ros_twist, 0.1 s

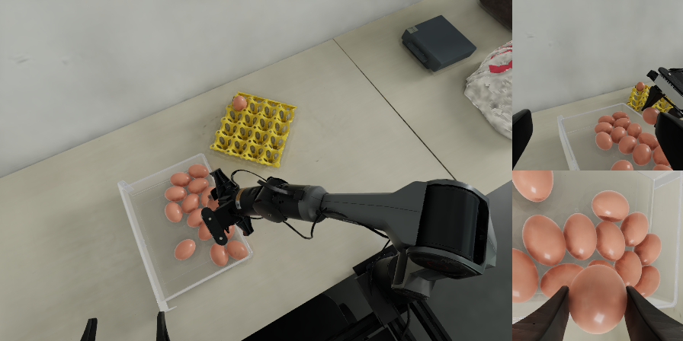R 327 -9 105, 44 41 -80, 87 5 50, 42. L 167 205 247, 92 -39 -1, -39 -91 -11, 99. Camera 117 -13 755, 35 -17 -92, -46 -89 -1

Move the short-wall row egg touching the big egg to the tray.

right_twist: {linear: {x: 0.097, y: -0.101, z: 0.032}, angular: {x: 0.81, y: 0.01, z: -1.14}}
right_gripper: {position: 0.036}
left_twist: {linear: {x: 0.000, y: 0.000, z: 0.000}, angular: {x: 0.00, y: 0.00, z: 0.00}}
left_gripper: {position: 0.099}
